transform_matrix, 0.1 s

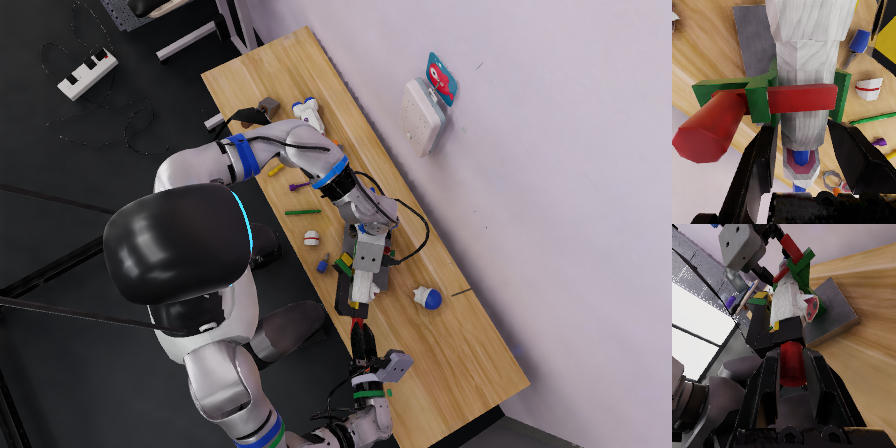R 213 -118 112, 18 96 -23, 66 -29 -69, 19. L 281 55 103, -6 3 -100, -89 44 7, 43. Camera 148 -161 1067, 8 26 -96, 95 -30 0
right matrix: 0.730 0.659 0.183 0.213 0.025 -0.292 0.956 -0.118 0.683 -0.693 -0.230 0.112; gripper: 0.019
left matrix: -0.445 -0.893 -0.061 0.281 -0.895 0.444 0.034 0.055 -0.003 0.070 -0.998 0.103; gripper: 0.043

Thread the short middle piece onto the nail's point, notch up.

right matrix: 0.729 0.659 0.183 0.213 0.026 -0.295 0.955 -0.118 0.683 -0.692 -0.232 0.112; gripper: 0.000
left matrix: -0.429 -0.903 -0.037 0.285 -0.903 0.427 0.044 0.061 -0.024 0.052 -0.998 0.103; gripper: 0.044
